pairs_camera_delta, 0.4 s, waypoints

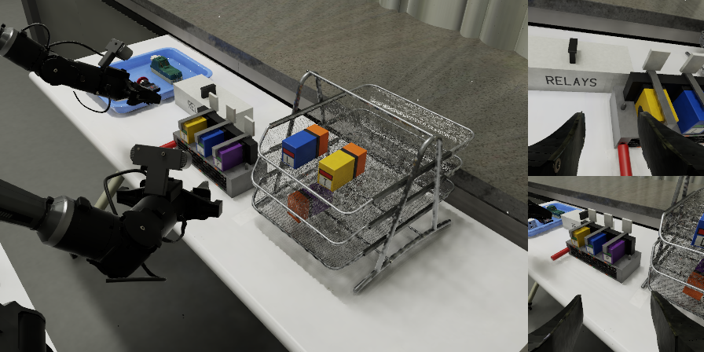R -124 14 824, 20 -32 93, 98 13 -17, 53. L -250 -179 1158, 77 16 62, 55 33 -77, 46. Camera 704, 1 -79 -61

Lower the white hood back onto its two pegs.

R: position x=+0 y=+0 z=+0 rotation rx=+0.0 ry=+0.1 rz=-0.1 grip=+1 | L: position x=+56 y=-67 z=+62 rotation rx=+3.1 ry=-10.9 rz=+9.3 grip=+1
